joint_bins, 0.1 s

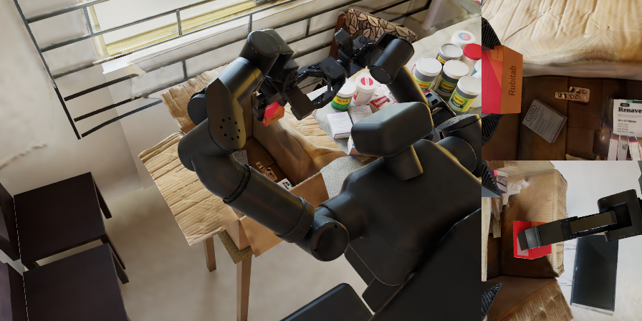R joints -39 -31 12 -119 -28 55 74, 419 -16 295, -4 95 -31, 100 4 -1, 90. L joints 33 145 55 -109 19 -23 -65, 416 76 290, 23 -9 -97, -8 99 -11, 61. Camera -267 562 1209, 51 -29 -81, -49 -87 1

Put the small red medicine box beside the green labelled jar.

126 133 133 127 130 130 123 223 130 131 130 131 129 125 128 113
